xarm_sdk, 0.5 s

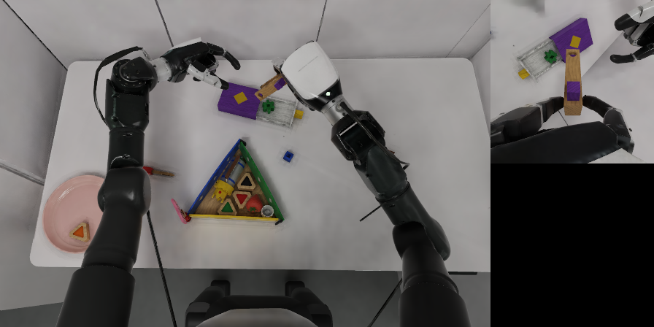R 558 -81 209, 52 19 -83, 57 65 50, 21, tips -11 132 169, -8 176 167, -14 119 104, -35 126 109, -55 129 107. L 590 42 174, -43 -85 -32, 90 -38 -21, 52, tips 3 114 176, 2 188 172, 10 120 106, 31 124 110, 49 127 105. Camera 150 -7 849, 32 2 -95, -2 -100 -3
right.set_servo_cartesian([558.1, -81.0, 208.7, 148.9, 13.3, 131.1])
right.set_gripper_position(183)
right.move_thumb(-10.8, 131.5, 169.2)
right.move_index(-8.3, 175.7, 167.3)
right.move_middle(-13.7, 119.1, 104.2)
right.move_ring(-34.7, 125.6, 109.1)
right.move_little(-54.6, 129.3, 106.5)
left.set_servo_cartesian([590.1, 42.4, 173.8, -146.7, 67.7, 98.4])
left.set_gripper_position(456)
left.move_thumb(3.4, 113.7, 176.4)
left.move_index(1.7, 187.8, 172.4)
left.move_middle(10.4, 120.4, 106.5)
left.move_ring(30.7, 123.8, 110.2)
left.move_little(48.7, 127.5, 104.9)

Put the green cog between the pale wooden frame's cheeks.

right.set_servo_cartesian([548.8, -203.0, 223.0, 165.6, 8.4, 124.3])
right.set_gripper_position(0)
right.move_thumb(-10.8, 131.4, 169.2)
left.set_servo_cartesian([592.4, 13.3, 143.4, -171.2, 52.3, 73.3])
left.set_gripper_position(444)
left.move_thumb(3.4, 113.9, 176.3)
left.move_index(1.6, 187.6, 172.4)
